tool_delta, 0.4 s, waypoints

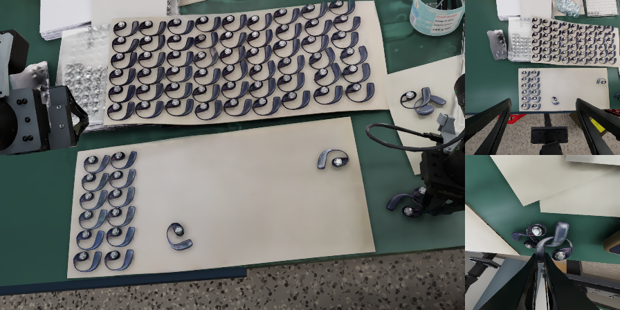R 178 696 195, -34 90 -28, 93 27 -25, 14. L -324 421 250, 0 88 47, 100 -2 4, 98. Camera 732, -18 90 40, 98 20 0

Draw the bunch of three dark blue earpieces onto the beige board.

R486509492494477492496 L500500500
